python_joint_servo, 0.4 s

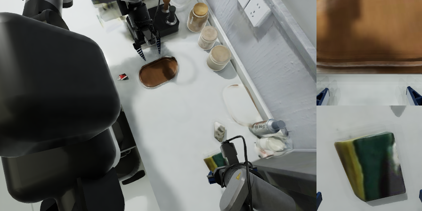R joints -41 -76 29 -106 102 -86 46, 384 -322 111, 12 6 -99, 98 -17 11, 101. L joints -19 74 -32 -87 -62 -62 3, 318 286 22, 6 -64 -77, -100 -10 0, 77. Camera 174 -158 825, 9 23 -97, 93 -37 0
right.servo_j([-0.711, -1.323, 0.513, -1.848, 1.789, -1.494, 0.795])
right.gripper.move(0.101)
left.servo_j([-0.338, 1.290, -0.565, -1.510, -1.074, -1.087, 0.053])
left.gripper.move(0.077)

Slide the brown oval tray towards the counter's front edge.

right.servo_j([-0.902, -1.291, 0.718, -1.799, 1.796, -1.527, 0.768])
left.servo_j([-0.349, 1.267, -0.577, -1.484, -1.084, -1.094, 0.066])
left.gripper.move(0.076)
